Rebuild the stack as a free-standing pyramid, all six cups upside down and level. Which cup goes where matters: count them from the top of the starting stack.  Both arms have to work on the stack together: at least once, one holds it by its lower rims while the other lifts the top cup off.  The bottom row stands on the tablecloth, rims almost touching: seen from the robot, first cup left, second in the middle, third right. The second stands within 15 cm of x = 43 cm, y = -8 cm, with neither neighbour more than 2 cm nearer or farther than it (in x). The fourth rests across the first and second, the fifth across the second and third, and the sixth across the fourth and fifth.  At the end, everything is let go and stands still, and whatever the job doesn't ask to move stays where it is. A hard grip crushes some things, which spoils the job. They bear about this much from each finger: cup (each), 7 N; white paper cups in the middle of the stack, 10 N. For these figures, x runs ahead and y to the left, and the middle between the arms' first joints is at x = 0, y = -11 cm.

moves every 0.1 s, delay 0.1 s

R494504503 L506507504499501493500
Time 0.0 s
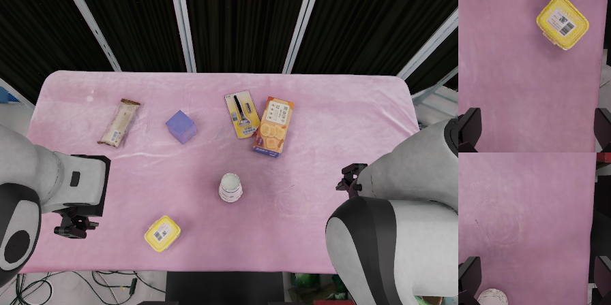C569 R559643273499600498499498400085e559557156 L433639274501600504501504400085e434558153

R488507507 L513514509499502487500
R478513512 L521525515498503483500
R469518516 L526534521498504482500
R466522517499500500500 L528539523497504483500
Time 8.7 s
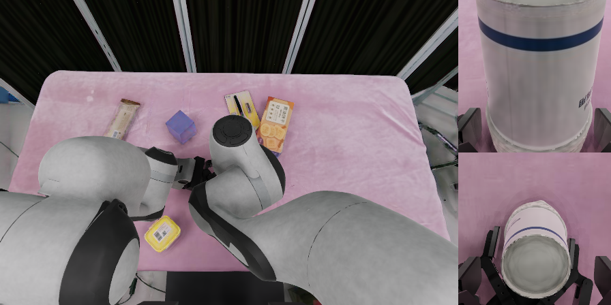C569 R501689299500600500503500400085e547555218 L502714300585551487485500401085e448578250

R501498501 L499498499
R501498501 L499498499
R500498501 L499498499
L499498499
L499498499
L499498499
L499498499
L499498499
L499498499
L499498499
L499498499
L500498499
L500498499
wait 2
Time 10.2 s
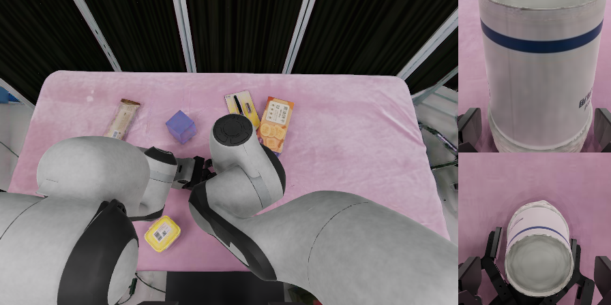C569 R501688300500600500503500400085e547555218 L501713300585550488485501401085e448577250

hold
hold
hold
L500500500499500500486
L500500500499500500486
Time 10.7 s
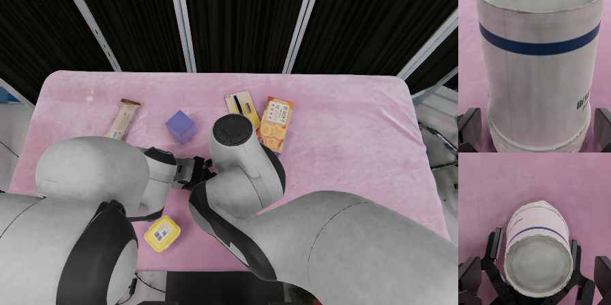C569 R501688300500600500503500400085e547555218 L501713300585550488485501401084e448577249

L500500500499500500489
hold
hold
hold
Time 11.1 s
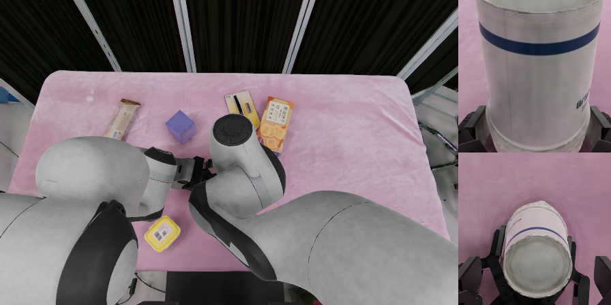C569 R501688300500600500503500400085e547555218 L501713300585550488485500401071e448577249

hold
hold
hold
hold
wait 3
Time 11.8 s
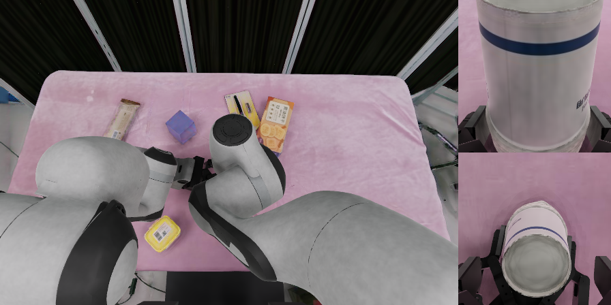C569 R501688300500600500503500400085e547555218 L501713300585550488486500401071e448577249

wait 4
R500503500501500501477
R500506500501500501477
R500508500501500501482
R500511501501500501491
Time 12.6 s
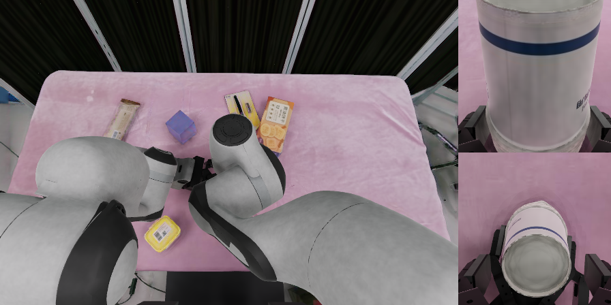C569 R501688300500600500503500400066e547555218 L501713300585550488486500401071e448577249

R499513501
R499514502
R498516503
R498518503
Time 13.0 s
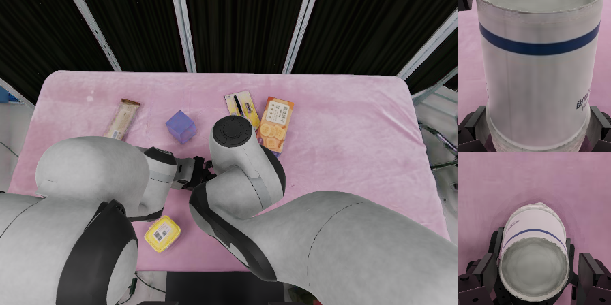C569 R501689299501600499503499400062e547555219 L501713300585550487485500401071e448577249

R498518503
R498518503
R498519503
R498518503
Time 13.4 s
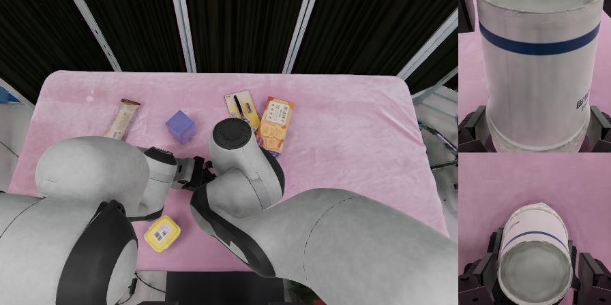C569 R501692299501600499504499400062e547556220 L501713299585550487485500401071e448577249

R498517503
R498515503
R498514502
R498514502
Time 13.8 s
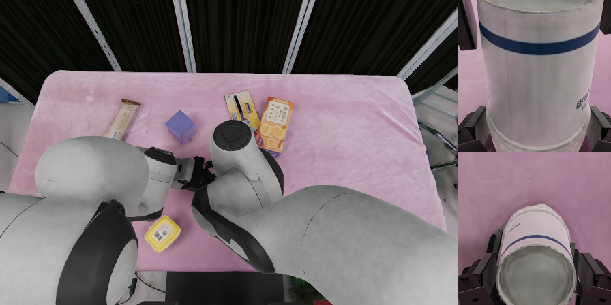C569 R501694299501600499505499400062e546557222 L501713299585550487485500401071e448577249

R498514502
R498514502
R498514502
R497515502
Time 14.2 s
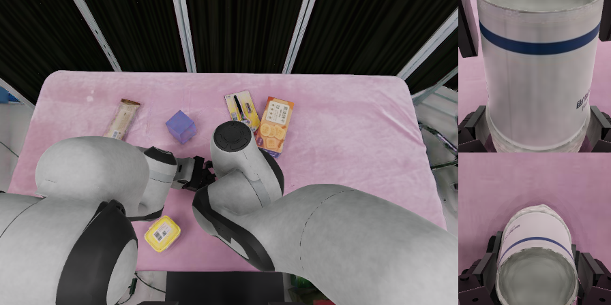C569 R501695299500600500505500400062e546557223 L501713300585550487485500401071e448577249

R497515501
R497515501
R498515501
R498515501
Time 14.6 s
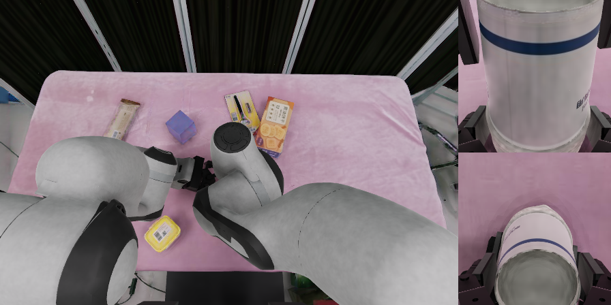C569 R501696300500600500505500400062e546557224 L501713300585550487485500401071e448577250

R498515501
R498515501
R497515501
R497516501
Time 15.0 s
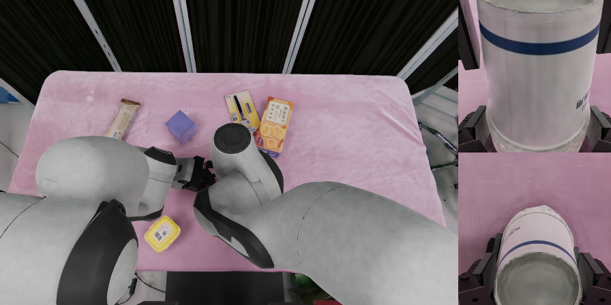C569 R501697300500600500505500400062e546558224 L501713300585550487485500401071e448577250

R497517501
R498518501
R498519501
R498520500
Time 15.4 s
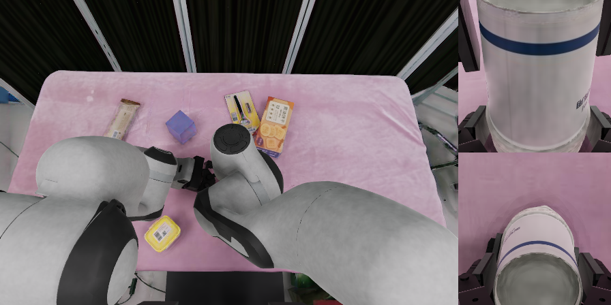C569 R501697300501600500505500400062e546558225 L501713300585550487485500401071e448577250

R498520500
R498521500
R498522500
R498523500
R500500500500500500500
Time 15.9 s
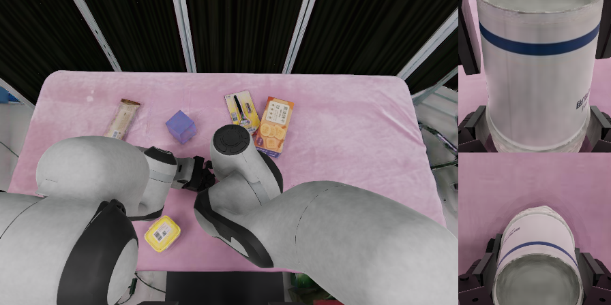C569 R501698300501600500505500400062e546558225 L501713300585550487485500401071e448577250

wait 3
R500499500
R500497500
R500494500
R500491500
R500487500
R499483500
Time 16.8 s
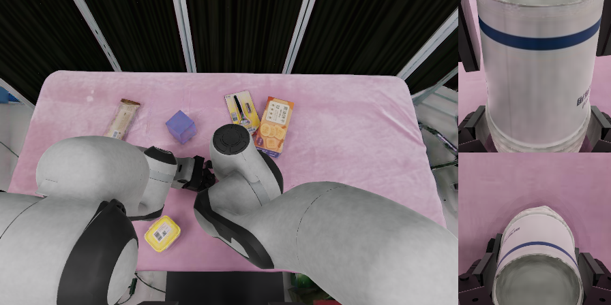C569 R501697300501600501505500400062e546558224 L502713300586550487485500401071e448577250

R498477500
R498473500
R497465500
R497460500
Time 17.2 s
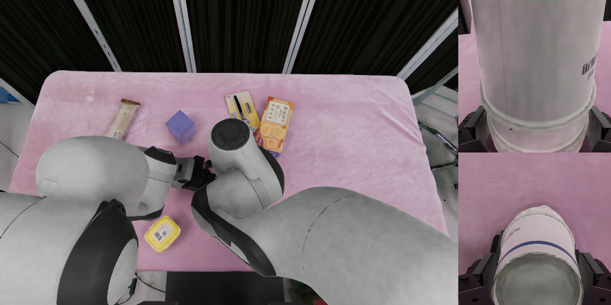C569 R501691300502600501505501400062e547556220 L502713300586550487485500401071e448577250

R498453499
R499448498
R499461498
R499476499
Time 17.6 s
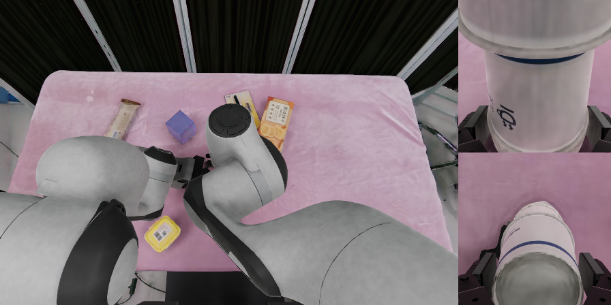C569 R501678300502600501505501400062e548553212 L502713300586550487485500401071e448577250

R498492499
R498501499
R498505499
R498505499
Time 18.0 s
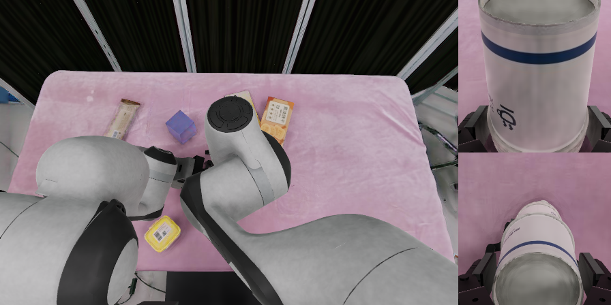C569 R501672300502600502505501400062e549552208 L502713300586550487485500401071e448577250

R498505500
R499504501
R500503501
R500502502
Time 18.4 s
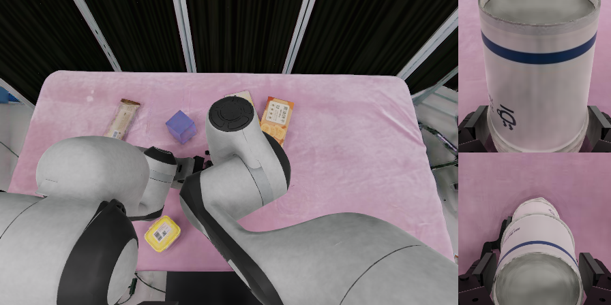C569 R501673299501600500505500400062e549552208 L502713300586550487485500401071e448577250

R500501502
R499500502
R499499502
R499499502
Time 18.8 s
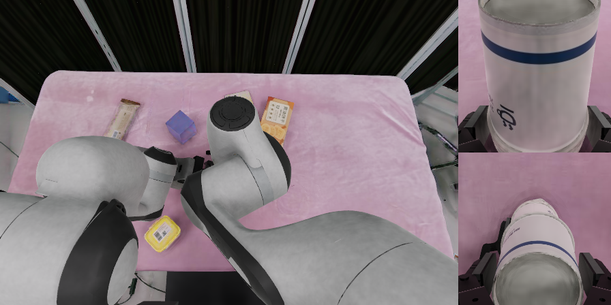C569 R501674299501600500505500400062e549552208 L502713300586550487485499401071e448577250

R499499502
R499499502
hold
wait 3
L500500500501500500514
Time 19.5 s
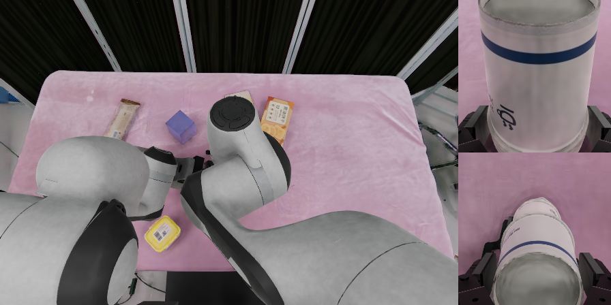C569 R501674300501600500505500400062e549552208 L501713300586550487485500401071e448577250

L500500500501500500514
L500500499501500500512
hold
hold
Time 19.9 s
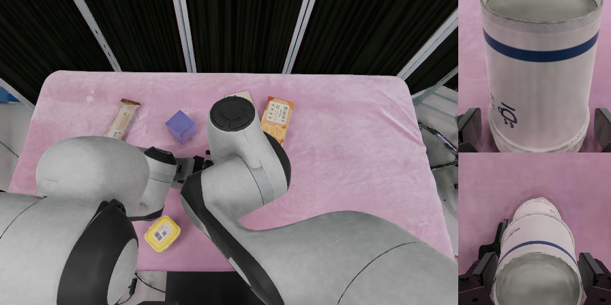C569 R501674300501600500505500400062e549552208 L501713300585551488486499401085e448577250

hold
hold
hold
hold
hold
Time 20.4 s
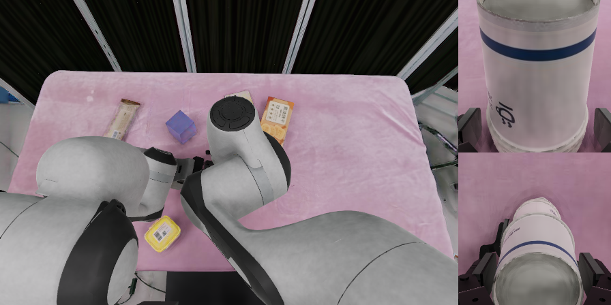C569 R501674300501600500505500400062e549552208 L501714300585550488486500401085e448577250

hold
R494500491 L491494502
R487500481 L482488503
R479502470500501499500 L470482505
R475504460 L461476505
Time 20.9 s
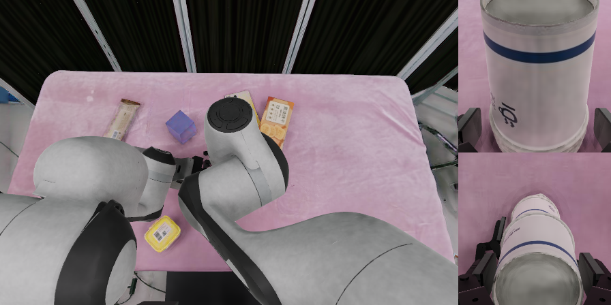C569 R499674298500600500505500400062e548552208 L500712300585551489486501401085e447576249

R474504453501502498500 L455472503
R483502462502502499500 L466476499497502498500
R486508465502503499500 L468474497496502498500
R486515467502503499500 L469472496495502499500
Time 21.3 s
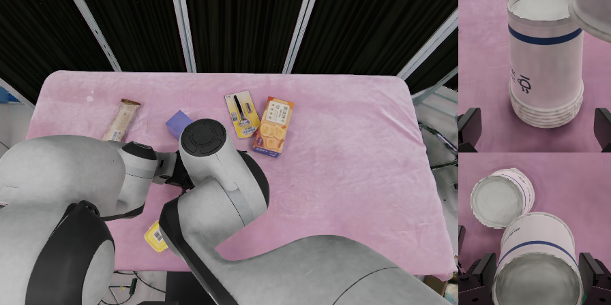C569 R490676288501600499506499400062e547552206 L489707303585551491487504401085e442573246

R483522465502503499500 L466468496495502499500
R487519472502503499500 L473473496496502499500
R486524473501503498500 L471470495496502499500
R485528474501503498500 L469469494495502499500
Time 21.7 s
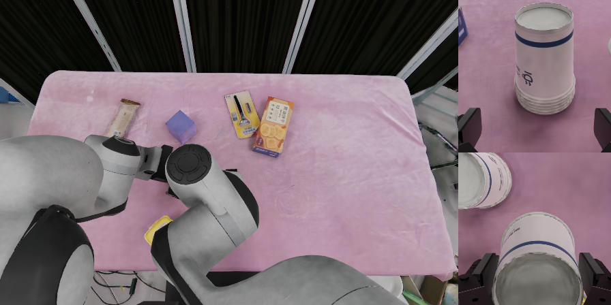C569 R485680280501600500505500400062e546551204 L481700304585551491487504401085e439569242

R483534473501502498500 L465465494495502499500
R487529479 L472472494495502499500
R491530479 L470470494495502499500
R495530481 L469469493495502500500
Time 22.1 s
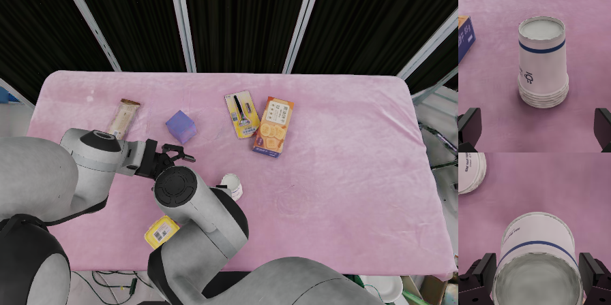C569 R480687273502600500504500400062e544552208 L472692305586551491487505401085e435565238

R497532479 L465466494495502500500
R499532481 L462463495495502500500
R500531483 L460461495495501500500
R501529487 L459461496495502500500
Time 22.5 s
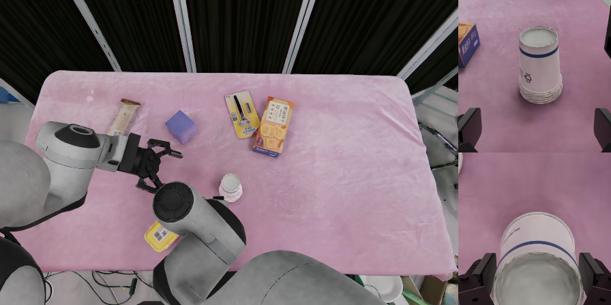C569 R478695269502600500504500400062e542554212 L464683305586551491487505401085e432562233

R502524491 L461462497495502500500
R502519494 L464466497495502500500
R502514496 L468471497494502500500
R502511497 L473477496494502501500
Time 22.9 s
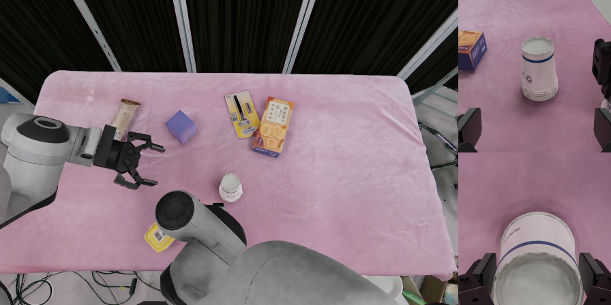C569 R478701267502600500504500400062e540556216 L454673305586550492488505401085e429559228

R502508497 L478482496494502501500
R502506497 L481486496494503501500
R502505497 L484488495494503501500
R502504498 L484489495494503501500
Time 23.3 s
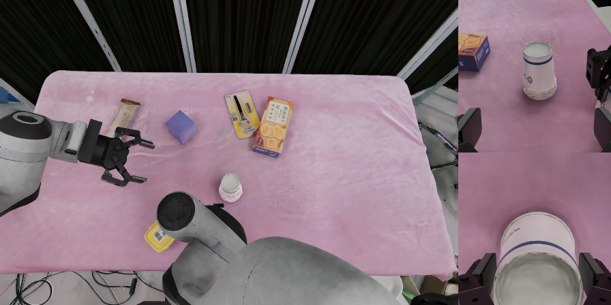C569 R478703267502600500503500400062e539556218 L449668306586550492488505401085e427558226

R502503497 L485490495494502501500
R502502498 L485490495494502501500
R502501498 L484490495494502501500
L484490495494502501500
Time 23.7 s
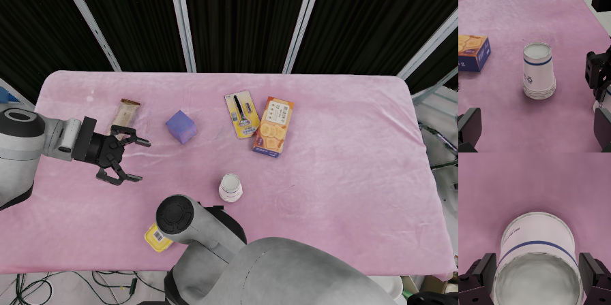C569 R478704266503600501503500400062e539557218 L447666306586550492488505401085e427558225

L486492495494502501500
L489494494494502501500
L491496494494503501500
L492497494494503501500
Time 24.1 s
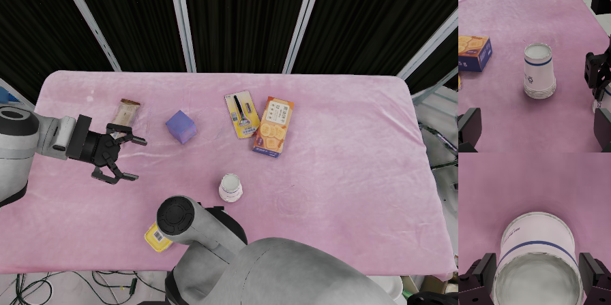C569 R479704266503600501503501400062e539557218 L445664306586550492488505401085e426558225

L492497494495503501500
L492498494495502501500
L492498496495502501500
L494499498497501501500
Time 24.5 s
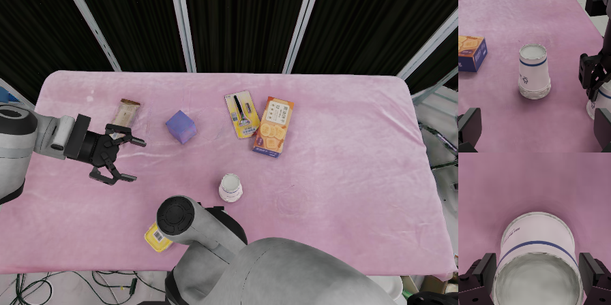C569 R479704266503600501503501400062e539557218 L444663305586550489486502401085e426558225

L497501500
L500503501
L501503501
L501503500
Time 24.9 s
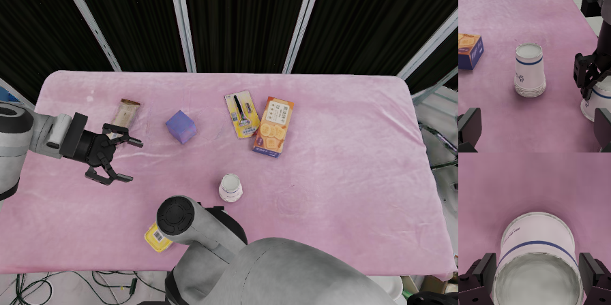C569 R479704266503600501503501400062e539557218 L443663304585551488486500401085e426558225

L501502501
hold
hold
hold
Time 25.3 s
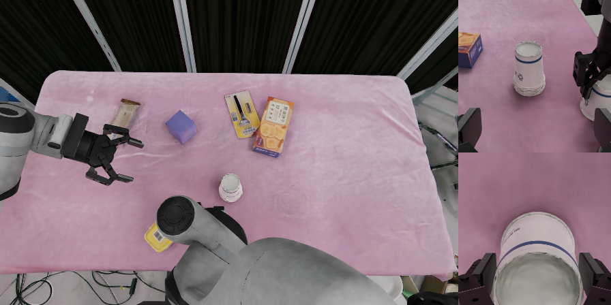C569 R479704266503600501503501400062e539557218 L443663304585551487485500401085e426558225

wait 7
R500500500500500500522
R500500500500500500522
R500500500500500500519
R500500500500500500510
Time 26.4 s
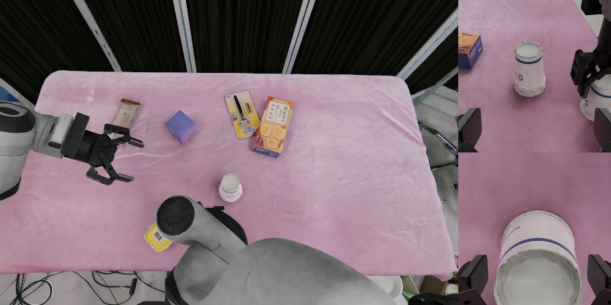C569 R479704266503600501503501400080e539556218 L443663305585551487485500401085e426558226

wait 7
R500492500
R500483500
R500465500
R502449499
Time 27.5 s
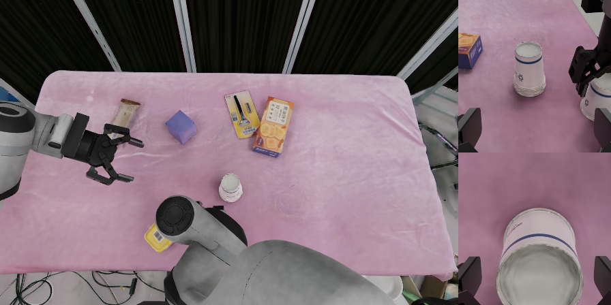C569 R478702266502600501502501400085e540556216 L443663305585551487485500401085e426558226

R506443503499500500500
R509442507
R516458518
R522474528
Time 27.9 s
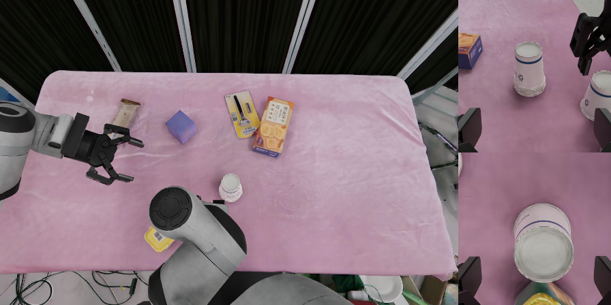C569 R479687268502600502502502400085e544552205 L443663305585551487485500401085e426558226

R521488528
R522497532497499501500
R521501535496499502500
R522502539496499502500
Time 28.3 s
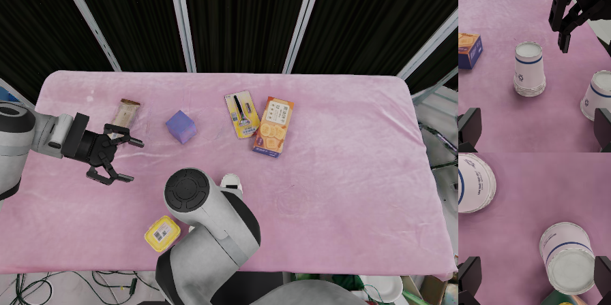C569 R487682276502600504502504400085e547551201 L443663305585551487485500401085e426558226

R514503532496499501500
R513504534496499501500
R513505535496499501500
R514505536496499501500
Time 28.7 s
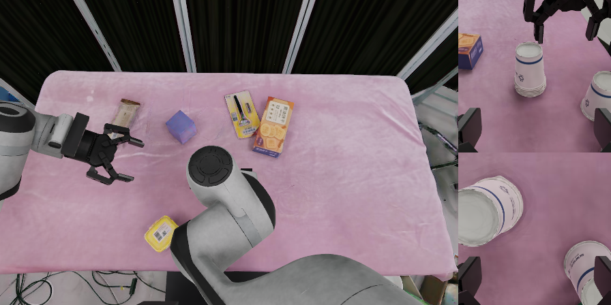C569 R493682285501600504501504400085e548551204 L443663305585550487485500401085e426558226

R513506532496499500500
R511511528496498500500
R507514523496498500500
R505516520496498500500
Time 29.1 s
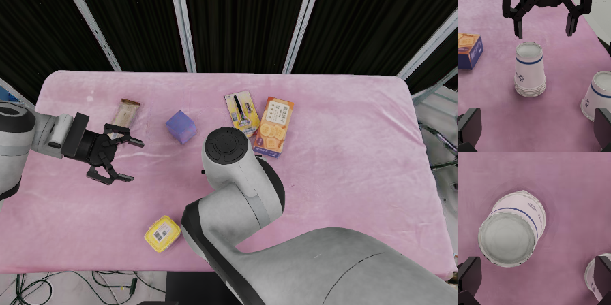C569 R498682293500600503501503400085e548552208 L443663305585550487485500401085e426558226

R503515518497498500500
R502514517
R501512516
R500512514
